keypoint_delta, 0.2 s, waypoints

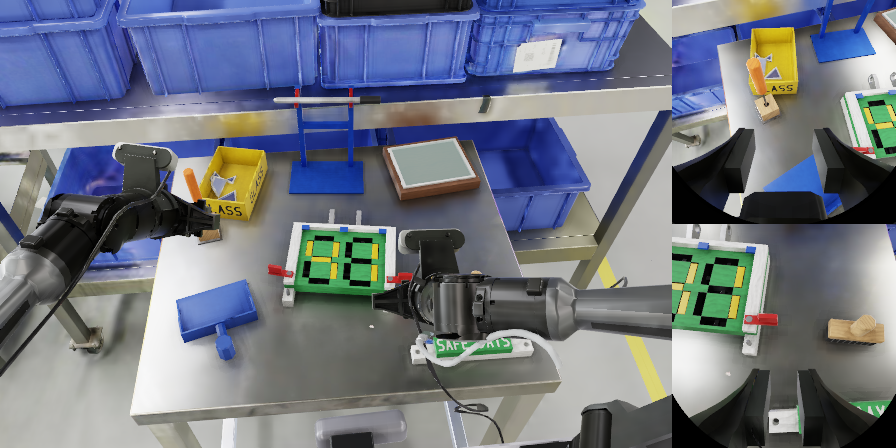R 117 638 431, 0 80 59, 100 -1 2, 20. L -229 566 535, 14 68 72, 98 1 -20, 50. Camera 736, -1 75 67, 100 2 0

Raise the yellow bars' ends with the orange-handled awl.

R500500499504499501495499502 L488484550495490514484493504
